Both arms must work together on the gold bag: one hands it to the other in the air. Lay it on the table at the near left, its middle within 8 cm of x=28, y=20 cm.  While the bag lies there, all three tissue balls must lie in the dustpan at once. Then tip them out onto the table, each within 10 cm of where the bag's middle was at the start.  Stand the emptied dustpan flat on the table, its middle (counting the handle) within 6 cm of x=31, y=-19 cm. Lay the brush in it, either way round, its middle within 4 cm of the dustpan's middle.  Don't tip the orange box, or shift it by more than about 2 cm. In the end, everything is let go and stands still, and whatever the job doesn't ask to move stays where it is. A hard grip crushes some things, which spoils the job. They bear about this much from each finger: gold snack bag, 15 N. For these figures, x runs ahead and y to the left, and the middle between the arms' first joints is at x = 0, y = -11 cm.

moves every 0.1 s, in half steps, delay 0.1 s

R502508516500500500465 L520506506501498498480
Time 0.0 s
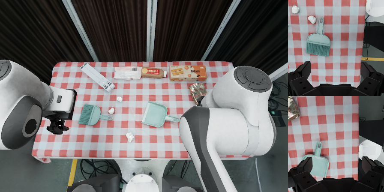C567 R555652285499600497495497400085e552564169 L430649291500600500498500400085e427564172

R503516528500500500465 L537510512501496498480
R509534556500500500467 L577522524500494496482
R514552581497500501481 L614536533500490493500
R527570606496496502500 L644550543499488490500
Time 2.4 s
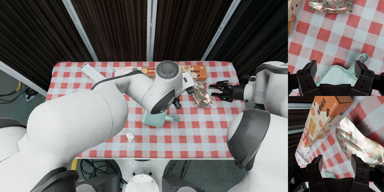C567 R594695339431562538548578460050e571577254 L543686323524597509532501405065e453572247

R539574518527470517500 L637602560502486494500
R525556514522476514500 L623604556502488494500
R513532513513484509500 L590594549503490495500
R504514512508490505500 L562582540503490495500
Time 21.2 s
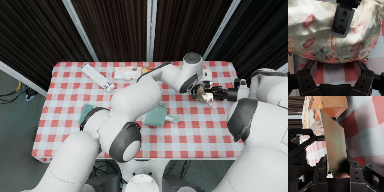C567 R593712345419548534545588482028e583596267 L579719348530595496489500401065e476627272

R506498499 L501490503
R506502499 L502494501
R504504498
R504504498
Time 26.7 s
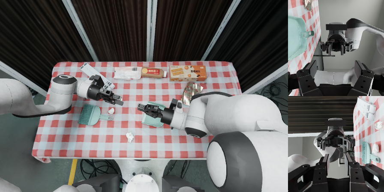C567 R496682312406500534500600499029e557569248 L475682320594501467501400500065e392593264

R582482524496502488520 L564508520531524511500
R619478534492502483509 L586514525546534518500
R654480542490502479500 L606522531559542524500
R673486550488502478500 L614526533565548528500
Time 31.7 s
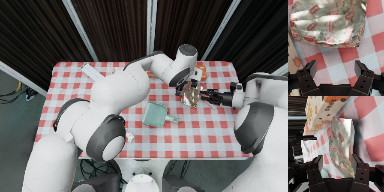C567 R583709338421549537544587478050e580586260 L554710347511599495466499406065e466608273

R510536511 L530572493495498490500
R510532514 L543556489494498491500
R510526514 L555528485495498492500
R510522514 L563510488497498493500
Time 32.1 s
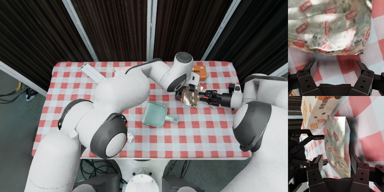C567 R583712337421549536544587477050e581587261 L556720345514599494467499406065e466612274

R508522513 L561502490
R508522513 L556502491
R508522513 L551508490498494499500
R507520512 L547512490497494501500
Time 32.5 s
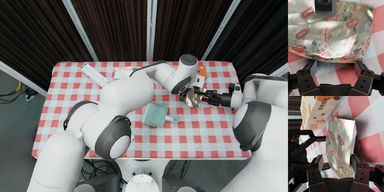C567 R584712338421550536544587478050e581588261 L563720343516599494465500406065e469615274

R501516510 L538514493497494501500
R497512508 L530514493497494501500
R493504507 L524514496497494501500
R493502507 L521512497496494502500
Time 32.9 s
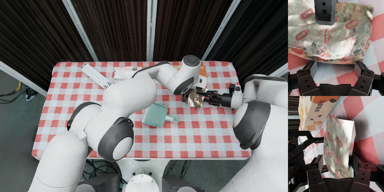C567 R585714338421549536545587479050e582589262 L566720342516598495466501406065e471616273

R493502507 L521510497497494501500
R493502507 L521510497497494501500
R493502507 L520508499
R493502507 L517504499
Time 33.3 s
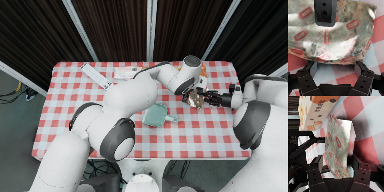C567 R585714338421549536545587479050e582589262 L567721342515599494467500406065e472617273

R500500500 L500500500500500500500
L500500500
hold
hold
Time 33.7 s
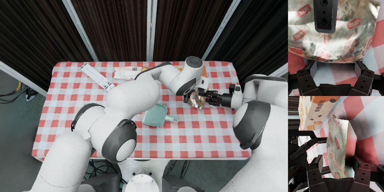C567 R585714338421549536545587479050e582589262 L568721341515599494467500406065e473618272

L503498499
L509496497
L517496492
L520496491
L520496494
L518496498
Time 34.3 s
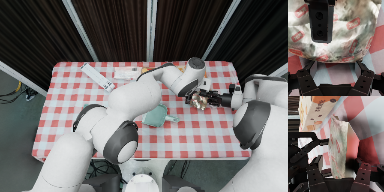C567 R585714338421549536545587479050e582589262 L571721339515599494466500406065e474619272

L509496504
L502496508
R500492500 L495496511
R500482500 L493496510
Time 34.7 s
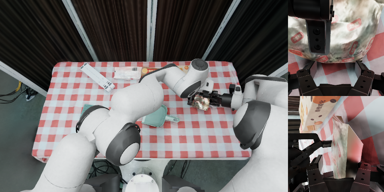C567 R585714338421549537544587479050e582589262 L573721338515599494466500406065e475620271

R500484500498500499476 L491492511
R500484500498500499476 L488488511
R498484499498500499478 L488490507
R498484499498500499492 L491490503
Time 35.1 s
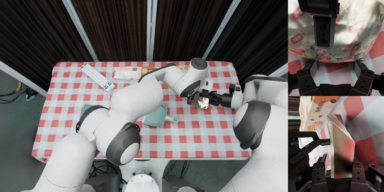C567 R585714338421549537544587479034e582589262 L573721339515599495467500406065e475620271

R498484499 L493492500
R498484499 L494492498
R498484499 L494492498
R498484499 L494492498
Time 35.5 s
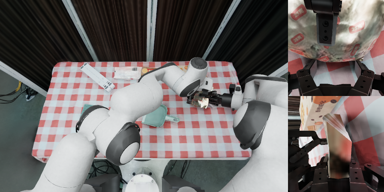C567 R585714338421549537544587479026e582589262 L572721340515599495467500406065e475620271

R499488497 L494492498
R499494494 L494492498
R499498490 L495492497
R498502489 L496492495
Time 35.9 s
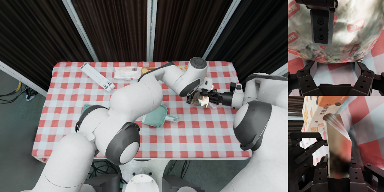C567 R585712340421549537544587479026e582588262 L572721340515599495467500406065e475620271

R498504489 L497494493
R498504492 L498496492
R499502494 L497498493
L497500493
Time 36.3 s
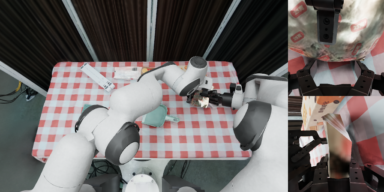C567 R585712338421549537544587478026e582588262 L572720340515599495467500405065e475620271

L498502496
hold
hold
hold
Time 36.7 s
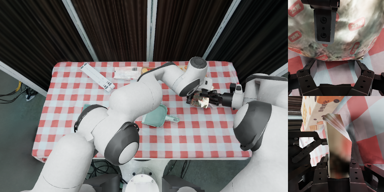C567 R585712338421549537544587478026e581588261 L571720339515599494467499406065e474619271

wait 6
L490482505
L478464508
L448438507491492496500
L420420503479486491500
R496484500 L393416493463476488500
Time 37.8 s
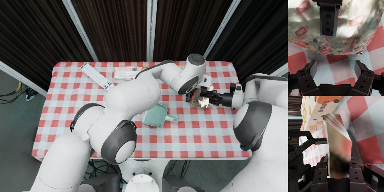C567 R585712338421550537545587478026e581588261 L569715341518598492469498405065e471615272

R492468497501498503500 L372420484450468485500
R472442492503498509500 L366432475444464483500
R452420486505498515500 L366442468443462482500
R416410475508496522500 L371454460440460483500
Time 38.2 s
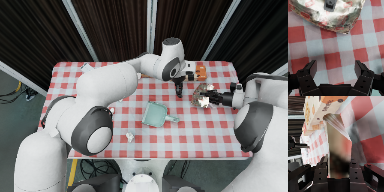C567 R584709338420548536544587479026e581586260 L552702341531591472484476404065e455604276

R390408467510496525500 L376458456440460483500
R372416462510496528500 L379462455440460483500
R363426461512498529500 L379464455441460481500
R360436462515500529500 L379464455439460480500
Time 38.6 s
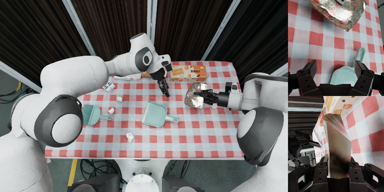C567 R569697333414539534535592483026e577579254 L533695336549574454500448415065e437598277

R362444463516502530500 L376466456439462480500
R362450463516502530500 L376468456439462480500
R366452464518502528500 L378470457441460481500
R367456466518502528500 L381470456441460481500
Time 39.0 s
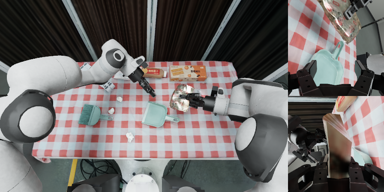C567 R547691327409525533522597488026e572574250 L513690331568550447508423437065e421595276

R369456467518502528500 L381470456441460481500
R368460469518502528500 L379472455438460481500
R369462470518502528500 L378474457437460483500
R368464472514504523500 L384478458439464484500
